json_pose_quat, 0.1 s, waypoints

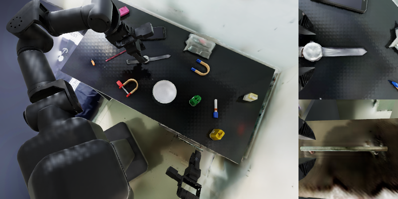R 403 -210 -107, 69 44 -57, 48 31 82, 33. L 406 389 57, 40 -15 -90, -34 -94 0, 62. Camera 228 19 808, 11 19 -98, 87 -49 0
{"right": {"position": [0.403, -0.210, -0.107], "rotation": [0.223, 0.423, 0.779, 0.405], "gripper": 0.033}, "left": {"position": [0.406, 0.389, 0.057], "rotation": [0.039, 0.961, -0.170, 0.215], "gripper": 0.062}}

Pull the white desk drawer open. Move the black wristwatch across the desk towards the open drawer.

{"right": {"position": [0.423, -0.200, -0.122], "rotation": [0.222, 0.423, 0.779, 0.405], "gripper": 0.028}, "left": {"position": [0.409, 0.386, 0.028], "rotation": [0.040, 0.961, -0.170, 0.214]}}
